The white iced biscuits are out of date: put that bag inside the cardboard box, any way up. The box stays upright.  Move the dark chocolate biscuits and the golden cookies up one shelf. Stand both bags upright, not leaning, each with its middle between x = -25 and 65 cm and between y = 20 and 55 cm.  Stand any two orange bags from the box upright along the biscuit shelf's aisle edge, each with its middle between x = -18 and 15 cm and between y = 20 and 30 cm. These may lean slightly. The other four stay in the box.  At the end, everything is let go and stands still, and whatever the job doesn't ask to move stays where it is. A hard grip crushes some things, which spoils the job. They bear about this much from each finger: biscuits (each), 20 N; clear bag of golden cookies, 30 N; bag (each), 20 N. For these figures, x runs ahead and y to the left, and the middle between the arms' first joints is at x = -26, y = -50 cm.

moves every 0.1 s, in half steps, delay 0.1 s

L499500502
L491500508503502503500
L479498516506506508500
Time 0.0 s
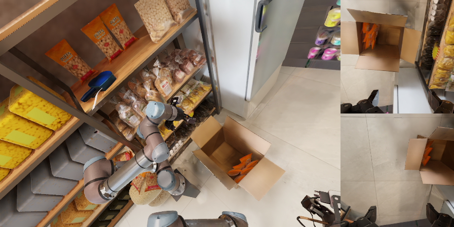C551 R575677247535588533430502571088 L465681366533588535430498571088

L465496526512508513500
L449496538519512521500
L433492548524516528500
L418488556526520535500
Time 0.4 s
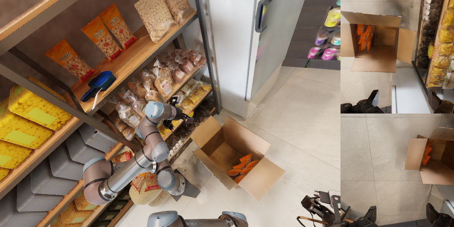C551 R575677247535588533430502571088 L461681368529588538432491573088

L403486562528522542500
L386482566529526549500
L372478567529528556500
L358474568528532563500
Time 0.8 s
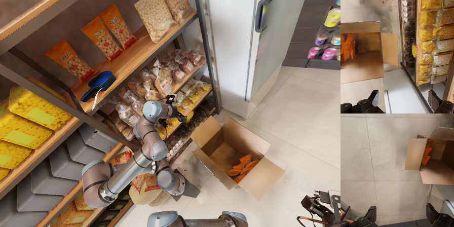C551 R575677247535588533430502571088 L450680376519587545442472577088

L346468566525532569500
L336464563523534575500
L329458556519536579500
L321454550515536584500
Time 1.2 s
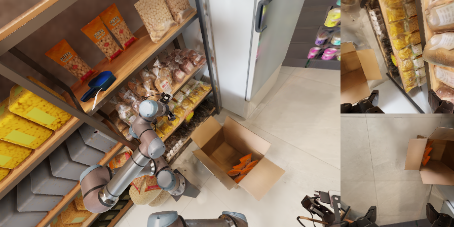C551 R575677247535588533430502571088 L433676384502584554463450579088

L318448542510536587500
L314444534504534590500
L312440524498532592500
L314436515492530593500
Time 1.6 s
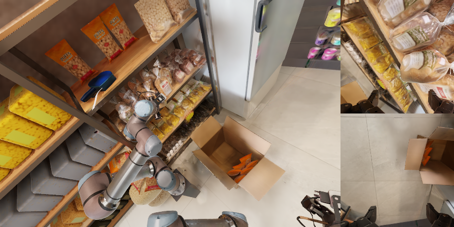C551 R575677247535588533430502571088 L411671389481578560496439579088

L317432505488530592500
L325430496483528591500
L333430489477524588500
L342430482476522584500
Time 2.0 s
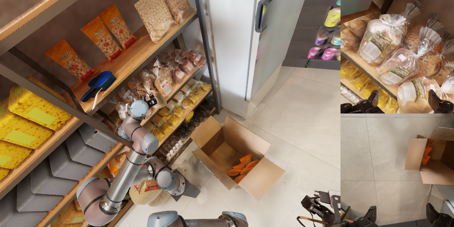C551 R575677247535588533430502571088 L389663391460569560528447580088

L353430478472518579500
L365434474471516575500
L379436473470512566500
L393442472469510561500
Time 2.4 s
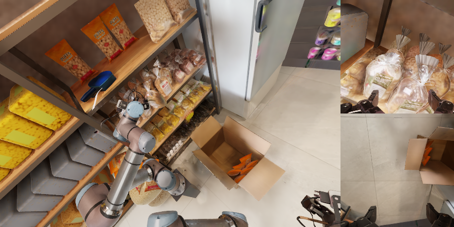C551 R575677247535588533430502571088 L371655388443559557550469581088

L407448473472508552500
L423454476475506545500
L440464481480506536500
L458474485486504525500
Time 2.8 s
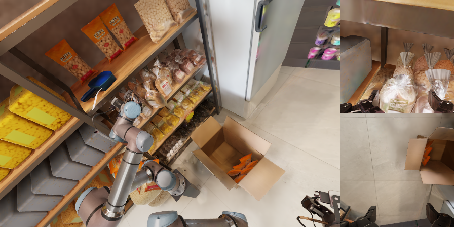C551 R575677247535588533430502571088 L360649385432551553557491581088

L474482491491502516500
L484488494495500509500
L491494495
L494496498
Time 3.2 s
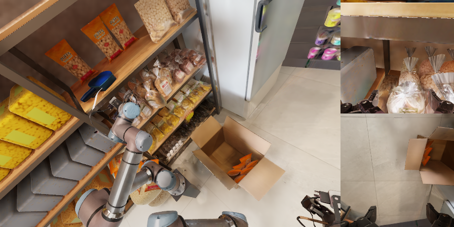C551 R575677247535588533430502571088 L356647384429548552559499581088

L498498499
L498498499
hold
hold
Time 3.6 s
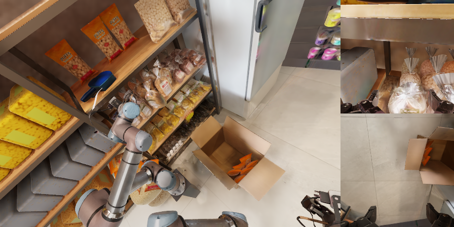C551 R575677247535588533430502571088 L356647384429547551559500581088

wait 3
L499504504
L497512513498500499500
L491524526497500495500
L483540541495498493500
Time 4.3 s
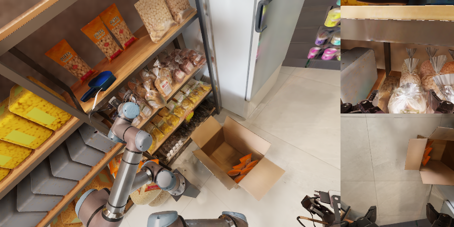C551 R575677247535588533430502571088 L355647384429547551558500581088

L473552553494498492500
L464562561494500492500
L454564563494500492500
L448562561495502493500
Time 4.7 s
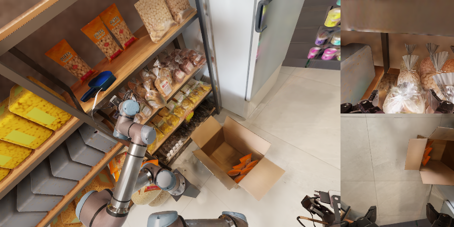C551 R575677247535588533430502571088 L353652390430551550558500582088

L448554552
L456542539
L471528525
L483518514
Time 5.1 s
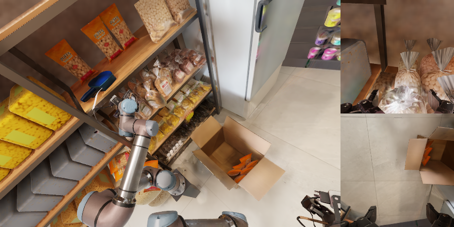C551 R575677247535588533430502571088 L347658396431553549558500581088

L491510508
L495506503
L499504502
L499504502
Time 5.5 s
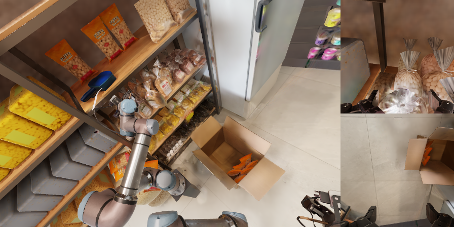C551 R575677247535588533430502571088 L345659398431553550558500581088

hold
hold
hold
hold
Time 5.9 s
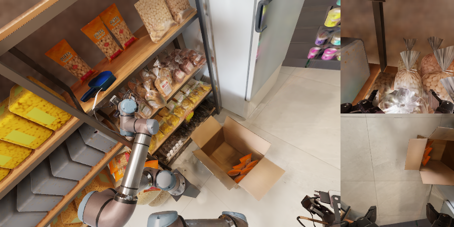C551 R575677247535588533430502571088 L345660398431553549559500581088

hold
hold
L501500498500500500460
L501500498500500500460
L501500498500500500460
